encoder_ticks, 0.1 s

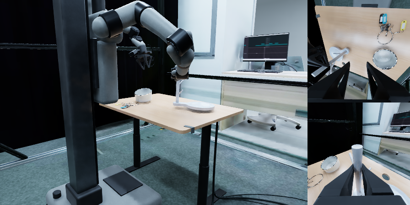R joints -24 60 -53 -113 45 -17 -4, 479 -60 219, 67 73 -9, 74 -68 -1, 20. L joints -93 54 -94 -98 -22 -45 -36, 365 120 258, 2 -31 -95, -12 94 -31, 43. Camera -503 -929 316, 65 73 -21, 75 -67 0
1776,2728,1441,757,2558,1853,1999,20,993,2668,976,935,1802,1532,1635,43

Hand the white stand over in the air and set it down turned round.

1783,2694,1439,755,2538,1871,2109,0,1023,2686,955,952,1843,1561,1635,45
